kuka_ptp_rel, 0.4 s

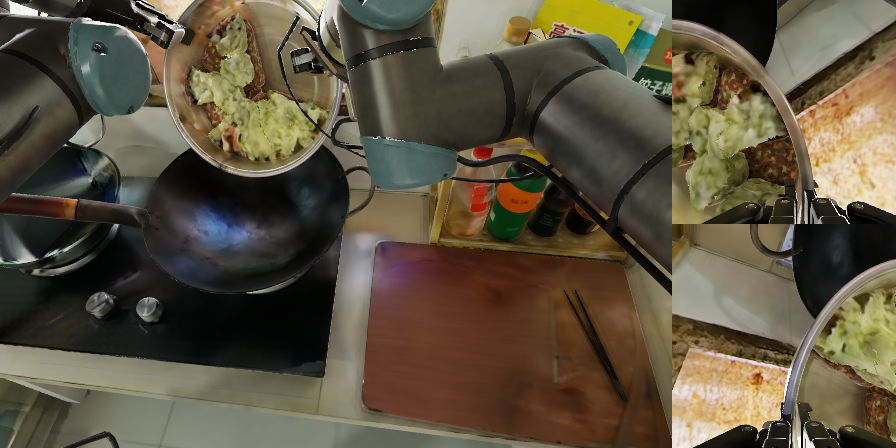R joints 113 -82 92 -146 -90 1, 601 88 413, 66 27 -70, -37 93 1, 8. L joints 84 -92 99 -140 -103 29, 626 316 444, 65 -29 -70, 56 80 19, 9. Camera 86 -6 762, 56 12 -82, 14 -99 -6

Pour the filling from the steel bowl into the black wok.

R: PTP_REL {A1 0.73, A2 2.48, A3 0.70, A4 -8.12, A5 0.08, A6 -2.51}
R: GRIP(0.1)
L: PTP_REL {A1 0.82, A2 -0.85, A3 3.98, A4 -8.31, A5 1.77, A6 -0.68}
L: GRIP(0.3)
